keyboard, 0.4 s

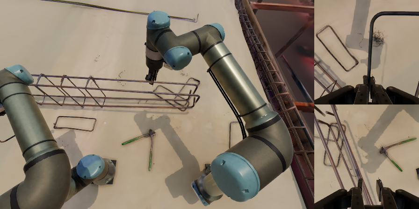R -19 599 486, -9 100 2, -37 -2 -93, 28. L -682 665 339, -12 99 3, -67 -6 -74, 6. Camera 1030, 0 86 50, 100 -1 0

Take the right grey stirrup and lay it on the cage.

L> a76 f87 w36 i1 q13 x6
